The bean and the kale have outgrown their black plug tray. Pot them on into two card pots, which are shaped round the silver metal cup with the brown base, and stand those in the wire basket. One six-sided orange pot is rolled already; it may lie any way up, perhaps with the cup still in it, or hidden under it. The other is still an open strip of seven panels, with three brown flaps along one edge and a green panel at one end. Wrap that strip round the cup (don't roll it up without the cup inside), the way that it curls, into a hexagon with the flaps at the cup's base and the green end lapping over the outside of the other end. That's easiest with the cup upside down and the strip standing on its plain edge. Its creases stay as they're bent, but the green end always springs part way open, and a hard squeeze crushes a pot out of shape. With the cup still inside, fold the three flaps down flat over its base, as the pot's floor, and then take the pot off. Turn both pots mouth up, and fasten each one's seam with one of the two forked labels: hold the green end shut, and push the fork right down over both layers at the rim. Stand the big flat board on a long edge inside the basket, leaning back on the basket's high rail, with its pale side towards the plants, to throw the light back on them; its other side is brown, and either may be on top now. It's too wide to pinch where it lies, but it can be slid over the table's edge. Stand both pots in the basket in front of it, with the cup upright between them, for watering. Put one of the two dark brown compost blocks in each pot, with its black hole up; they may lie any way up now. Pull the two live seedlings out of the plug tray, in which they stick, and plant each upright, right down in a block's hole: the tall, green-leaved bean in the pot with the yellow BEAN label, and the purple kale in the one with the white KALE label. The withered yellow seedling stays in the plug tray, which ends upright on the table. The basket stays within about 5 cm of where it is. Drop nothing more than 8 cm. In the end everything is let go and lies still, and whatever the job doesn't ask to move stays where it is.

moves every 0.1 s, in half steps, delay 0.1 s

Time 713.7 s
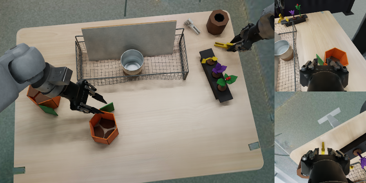C571 R578767385468594513458498409031e607630309 L472748322563577487481499402033e387645265

R498506502500502500470 L498508496500500500489
R500500502502502500470 L496504496500500500489
R500500500502500500480 L495502490500500500481
R500500500500500500493 L493502485500500500487
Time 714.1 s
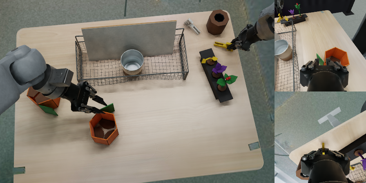C571 R577769385468594513458498409008e606632309 L472750322563577487482499402025e387646265

R502498500500500500494 L495502488500502502481
R502500500500500500494 L499502492500502502486
L498502498500500500493
hold
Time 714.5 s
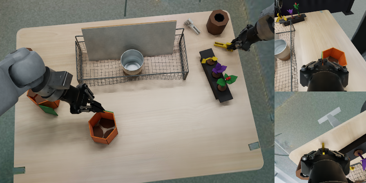C571 R577769385467594513458498409008e606632309 L472750320563577487481498402004e386646264

hold
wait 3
R498456498498502500494
R494414496498504502494
R482404496492516505494
